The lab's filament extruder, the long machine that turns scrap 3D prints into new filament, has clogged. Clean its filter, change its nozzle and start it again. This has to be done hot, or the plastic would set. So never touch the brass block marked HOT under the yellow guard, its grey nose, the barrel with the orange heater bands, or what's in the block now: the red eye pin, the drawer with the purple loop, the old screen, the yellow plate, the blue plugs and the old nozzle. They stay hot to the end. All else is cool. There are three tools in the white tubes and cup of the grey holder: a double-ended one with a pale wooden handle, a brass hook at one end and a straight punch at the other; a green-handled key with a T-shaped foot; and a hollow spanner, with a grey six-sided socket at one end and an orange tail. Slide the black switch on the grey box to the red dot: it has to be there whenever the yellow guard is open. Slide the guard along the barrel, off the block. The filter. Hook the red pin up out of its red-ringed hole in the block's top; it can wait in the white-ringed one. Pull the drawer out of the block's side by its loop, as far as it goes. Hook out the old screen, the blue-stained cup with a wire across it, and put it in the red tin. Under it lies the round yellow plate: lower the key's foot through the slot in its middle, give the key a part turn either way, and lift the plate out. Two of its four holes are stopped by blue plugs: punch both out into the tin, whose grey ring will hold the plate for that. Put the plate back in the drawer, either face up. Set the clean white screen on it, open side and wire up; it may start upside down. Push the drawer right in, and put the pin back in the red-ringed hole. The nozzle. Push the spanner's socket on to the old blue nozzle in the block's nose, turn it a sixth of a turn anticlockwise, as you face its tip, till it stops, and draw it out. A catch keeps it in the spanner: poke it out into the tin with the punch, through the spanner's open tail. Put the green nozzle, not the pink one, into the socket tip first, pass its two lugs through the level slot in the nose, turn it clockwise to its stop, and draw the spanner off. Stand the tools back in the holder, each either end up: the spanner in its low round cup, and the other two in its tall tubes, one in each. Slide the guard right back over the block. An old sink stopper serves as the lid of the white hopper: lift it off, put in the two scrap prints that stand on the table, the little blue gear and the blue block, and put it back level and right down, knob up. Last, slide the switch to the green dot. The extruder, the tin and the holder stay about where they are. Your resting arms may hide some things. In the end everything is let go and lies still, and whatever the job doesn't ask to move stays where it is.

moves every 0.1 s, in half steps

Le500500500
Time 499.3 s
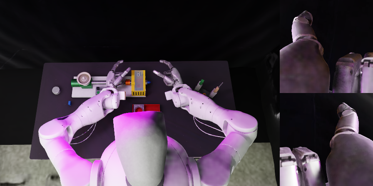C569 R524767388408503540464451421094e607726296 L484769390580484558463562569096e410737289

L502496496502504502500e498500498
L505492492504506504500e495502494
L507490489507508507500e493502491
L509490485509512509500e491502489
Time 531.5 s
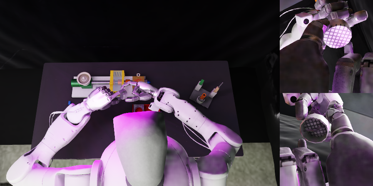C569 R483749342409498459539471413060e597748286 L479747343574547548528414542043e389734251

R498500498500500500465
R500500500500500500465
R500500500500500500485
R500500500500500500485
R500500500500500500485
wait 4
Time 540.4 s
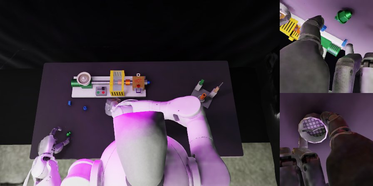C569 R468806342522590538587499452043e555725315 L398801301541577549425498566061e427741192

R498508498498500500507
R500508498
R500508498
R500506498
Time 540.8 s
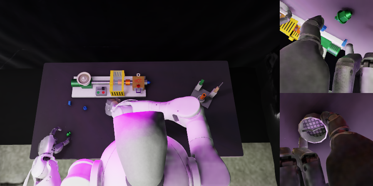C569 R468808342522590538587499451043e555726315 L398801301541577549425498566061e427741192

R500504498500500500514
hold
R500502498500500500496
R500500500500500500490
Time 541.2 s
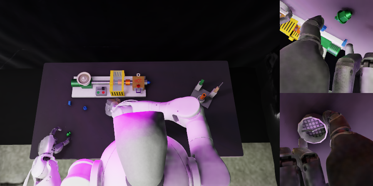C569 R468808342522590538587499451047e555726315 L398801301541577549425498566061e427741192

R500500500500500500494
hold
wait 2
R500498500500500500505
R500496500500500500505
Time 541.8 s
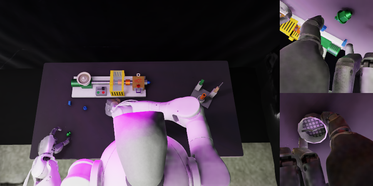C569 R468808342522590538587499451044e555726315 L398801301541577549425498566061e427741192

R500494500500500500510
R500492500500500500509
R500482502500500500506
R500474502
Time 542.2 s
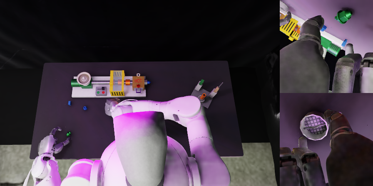C569 R467805342522590538587499452053e555725315 L398801301541577549425498566061e427741192

R500480500
R502480500
R502476502
R500484502
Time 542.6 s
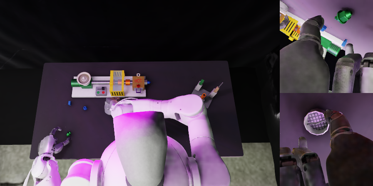C569 R468801342522590538587499452053e556723316 L398801301541577549425498566061e427741192

R500496500
hold
hold
L502506502500500500474
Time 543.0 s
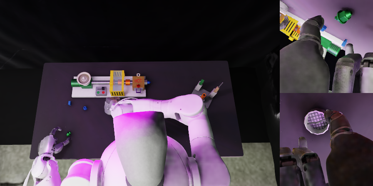C569 R468800342522590538587499452053e556723316 L398802301541577548425498566054e427741192

L504512502500500500474
L504514504500500500489
L504512504
L502506502
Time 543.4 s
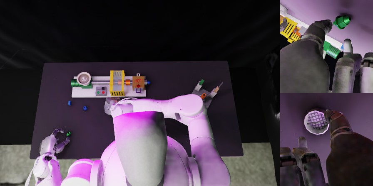C569 R468800342522590538587499452053e556723316 L399804302541577548425499566034e427743193

L502506502
L502508502
L502508502
L502508504
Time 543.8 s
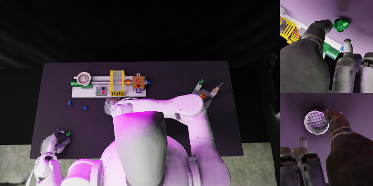C569 R468800342522590538587499452053e556723316 L399806302541577548425499566034e427743194

L502508504
L502506502
L502506502
L502506502
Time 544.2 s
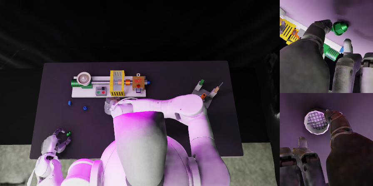C569 R468800342522590538587499452053e556723316 L400807302541577548425499566034e427744194

L502504502
L500504502
L500506502
L502506502
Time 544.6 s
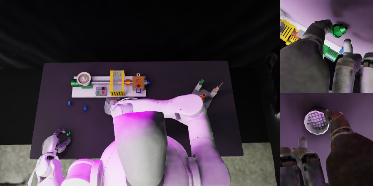C569 R468800342522590538587499452053e556723316 L400808303541577548425499566034e427745195

L502506504
L502504504
L502504502
L502504502
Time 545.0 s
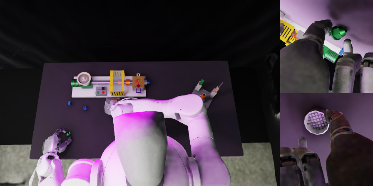C569 R468800342522590538587499452053e556723316 L400810303541577548425499566034e427745195

L500502502
hold
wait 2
L500502502500502500500
L502504504
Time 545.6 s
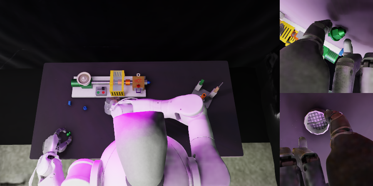C569 R468800342522590538587499452053e556723316 L400810304541577548425499567034e426745196

L502504504500502500495
L500506504500502500495
L500504504500502500467
L500502502500500500470
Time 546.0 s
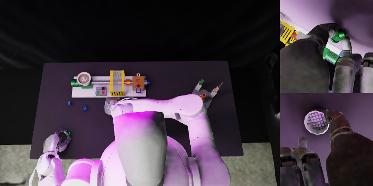C569 R468800342522590538587499452053e556723316 L400811304542577548426499567016e426746196

L500500500500500500487
L500500500500500500487
L500500500500500500487
L500494500
L500488500
L500480498
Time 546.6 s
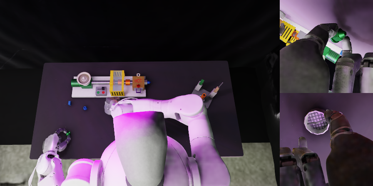C569 R468800342522590538587499452053e556723316 L400809304542577548426498567016e426745196

L500474498
L500476500
L500480500
L500484500
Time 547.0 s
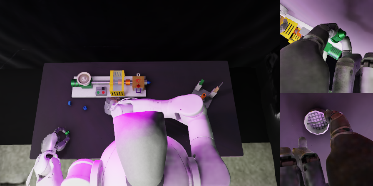C569 R468800342522590538587499452053e556723316 L400804304542577548426498567016e426744194

L500492500
hold
hold
hold
R498498498498500502500e500500500
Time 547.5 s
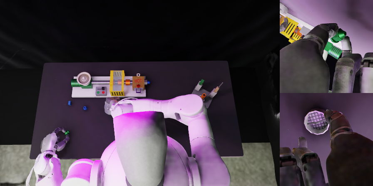C569 R468800342522590537587499451053e557723316 L400803304542577548426498567016e426743194

R495496494494502505500e506506498
R487490485487506513500e514516495
R484484479478510520500e525524492
R482476480474514528500e533530487
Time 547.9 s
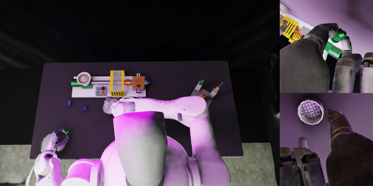C569 R465797338513596525584503446053e561727315 L400803304542577548426499567016e426743194

R483466485471518534500e539536483
R487456493469520538500e546540478
R494446505467524541500e550542472
R505436518468528544500e557544466
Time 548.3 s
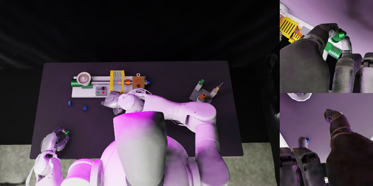C569 R462786338486599502572512432053e571735309 L400803304542577548426499567016e426743194

R521428534472530546500e561544461
R542422550474532548500e566540453
R563420565478534548500e566536447
R584420575482536547500e567532443
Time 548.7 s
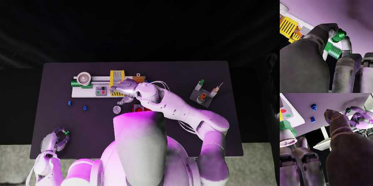C569 R472769350451587493547520414053e584743299 L400803304542577548426499567016e426743194

R604420577486538543500e567526439
R622422576493538540500e567518437
R637424571499536536500e565512435
R645424564504534530500e561504435
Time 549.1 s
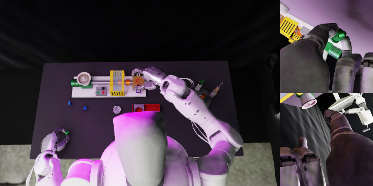C569 R499751365427569507516526405053e598747286 L400803304542577548426499567016e426743194

R646424552506534525500e557498438
R641424539508532521500e555492440
R634428527511528517500e551486444
R621430516513522513500e544482447
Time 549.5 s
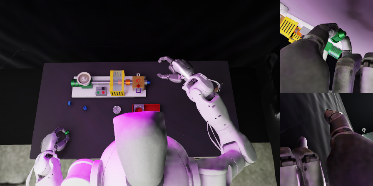C569 R528735373422556528490533406053e609745274 L400803304542577548426499567016e426743194

R606432509513520509500e538480455
R588438501513516507500e533480461
R570446498512512505500e527482468
R552456496510510503500e520484476
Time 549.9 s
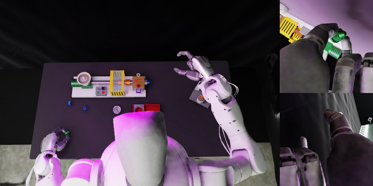C569 R546722373423549541478540411053e616741266 L400803304542577548426499567016e426743194

R537468495508506503500e515488483
R520482498e509492491
R506494498e502498496
hold
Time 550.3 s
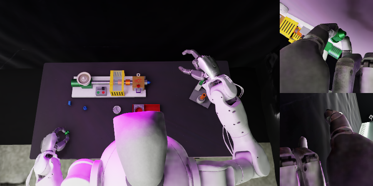C569 R549718373423547544476543413053e618739264 L400803304542577548426499567016e426743194

hold
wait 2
R518514505496504496500e500500494
R567552515487512489500e504502480
R631596521471522482500e509500463
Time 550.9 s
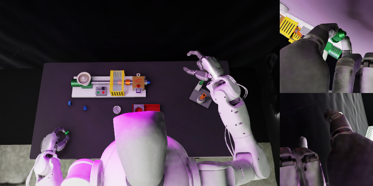C569 R560727375429555544473537411053e618740261 L400803304542577548426499567016e426743194

R680630507460528477500e512496453
R708644481452530474500e512494445
R715638451448530478500e510490447
R696618432451528484500e510488451
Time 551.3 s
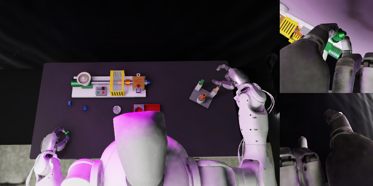C569 R603756369449580533457511410053e620738251 L400803304542577548426499567016e426743194

R654588428461522491500e509488463
R592550449476514494500e506490476
R534516481490506497500e503496492
R504502496
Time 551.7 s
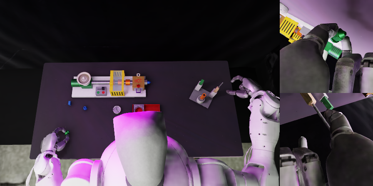C569 R620765361455586525450499413054e621737246 L400803304542577548426499567016e426743194

hold
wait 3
L502500500e500500500
L507498507502500494490e500502502
L515494515505498490490e500506506
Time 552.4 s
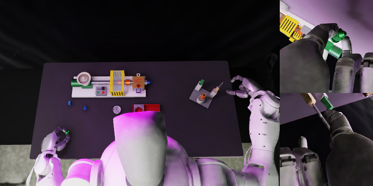C569 R620765361455586525450499413054e621737246 L402803305544575549426500567016e426744194

L522492524507498487490e499510508
L530490530510498481490e499514512
L537486535512498477490e499516514
L545482542512498473490e499518518
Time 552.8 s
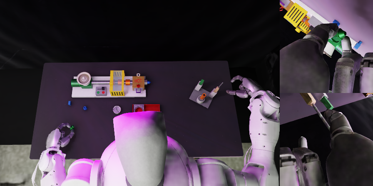C569 R620765361455586525450499413054e621737246 L409800312554564555425507566016e426747197

L548480546513498469490e498520520
L552474550513498465490e500522524
L556470553515498461490e500524526
L560466555515498459490e500524528
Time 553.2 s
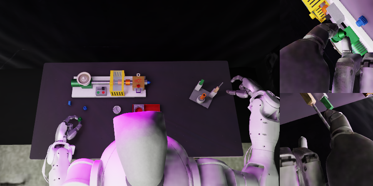C569 R620765361455586525450499413054e621737246 L420795323567541562428521566015e426751202

L562462555514500455490e500524530
L564458555512500453490e499524534
L564454555512502451490e499524536
L564452555512502449490e499524540
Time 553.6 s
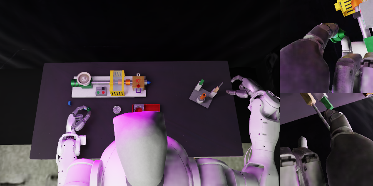C569 R620765361455586525450499413054e621737246 L434785335577508564439539569015e426757210

L564450553510504447490e499524542
L564448551506506446490e498522544
L566448547505508444490e498520546
L567448546505510444490e498520548
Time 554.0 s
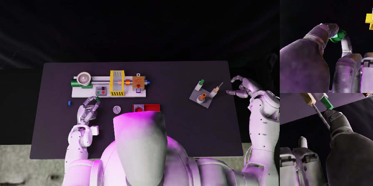C569 R620765361455586525450499413054e621737246 L448774345575472560463557573015e425761219

L565448543502512446490e498518550
L563448541498514446490e498516550
L565452539496516446490e498514552
L565454535496518448490e498512552
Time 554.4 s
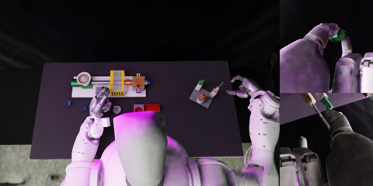C569 R620765361455586525450499413054e621737246 L462763354563444553497567575015e425765230

L566456531492520449490e498510552
L566460529490522451490e498508552
L564464525490524453490e498504552
L564466523488524455490e498502552
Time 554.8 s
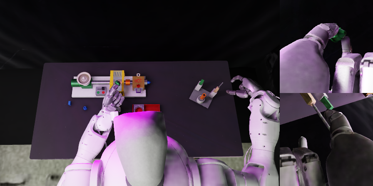C569 R620765361455586525450499413054e621737246 L475755360547427549534566566015e425766241

L565470519485524459490e496500552
L565474517483524461490e496498550
L563478513483526465490e498496548
L563482511483526466490e498494546
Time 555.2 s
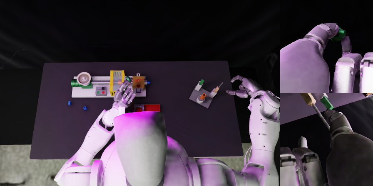C569 R620765361455586525450499413054e621737246 L489749363534421551564559549015e424766251

L559486509480524468490e496492546
L558488507480524472490e496492544
L554492504482522476490e497490540
L552496502482522478490e497490538
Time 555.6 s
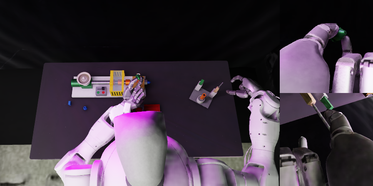C569 R620765361455586525450499413054e621737246 L501747364527423558582550528015e423764260

L548498500482520480490e497488536
L544500498481518482490e497488532
L540502497481518484490e498488530
L536502497483516487490e496488528
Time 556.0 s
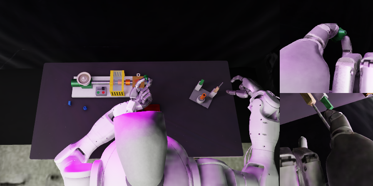C569 R620765361455586525450499413054e621737246 L510748364525428565591541510015e423762267

L530504498485514489490e498490524
L526506498487512491490e498490520
L522506498489510493490e497490518
L518504497490508495490e497492516
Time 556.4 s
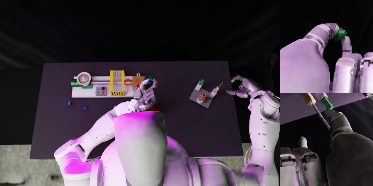C569 R620765361455586525450499413054e621737246 L515749364526433570594535498015e422760271

L514502497492506495490e499494512
L510502497494506498490e499496508
L506502498e500498504
Le500498502
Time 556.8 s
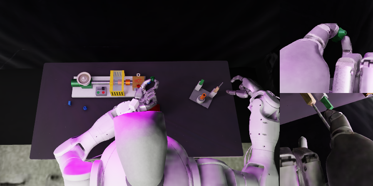C569 R620765361455586525450499413054e621737246 L517749363527435571594533494015e422759273

hold
hold
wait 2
L504504500498500498490e502500500
L514512499490504497490e504500506
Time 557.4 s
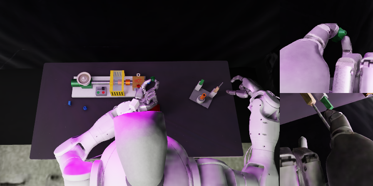C569 R620765361455586525450499413054e621737246 L518750363527436572594532493015e423759273

L531526494482508497490e507498513
L543538489476512496490e511496517
L555550484468516497490e514496523
L566560477462520497490e518492528
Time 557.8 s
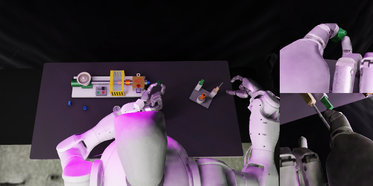C569 R620765361455586525450499413054e621737246 L528760361533452581594527477015e425758277

L573566468460522499490e520490532
L574572458458524501490e522490532
L572576452454524502490e523488534
L569576443454524504490e523484536
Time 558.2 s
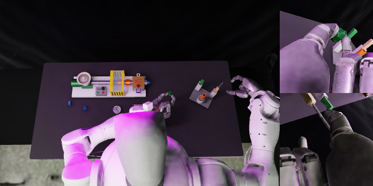C569 R620765361455586525450499413054e621737246 L543776352548481586588515454015e430755284

L561576439455524506490e523482534
L551574436455522508490e524482532
L541568437459520509490e522482532
L531562440463518509490e520482530
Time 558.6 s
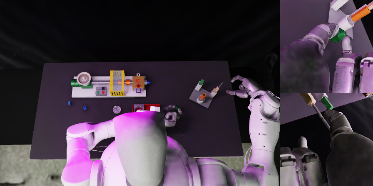C569 R620765361455586525450499413054e621737246 L553792338561511578579502438015e434752291

L522556448467516509490e518482526
L516546455471512508490e516484521
L509536463477510506490e513486517
L504526474483508507490e509490513
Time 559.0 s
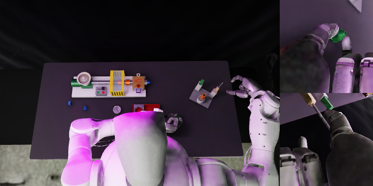C569 R620765361455586525450499413054e621737246 L556801330566530569573493432015e437749295

L503514486492504503490e505494506
L502504494e502498502
hold
hold
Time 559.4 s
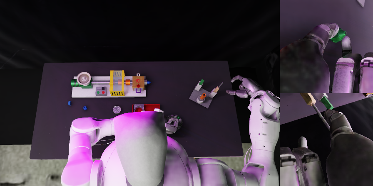C569 R620765361455586525450499413054e621737246 L556802328567532567573493432015e438748296

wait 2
L500504500
L500508500
L500510500
L500508498
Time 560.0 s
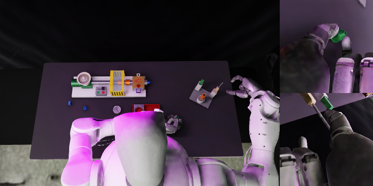C569 R620765361455586525450499413054e621737246 L556804329567532567573492432015e438748295

L500508498
L500508500
L500508500
L500508498
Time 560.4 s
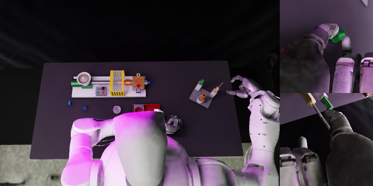C569 R620765361455586525450499413054e621737246 L556805329567532567573492432015e439749295

L500506498
L500506498
L500508500
L500508500
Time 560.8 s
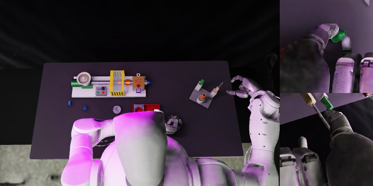C569 R620765361455586525450499413054e621737246 L556807329567532567573492432015e439749295

L500506498
L500506498
L500506500500500502506
L498508498
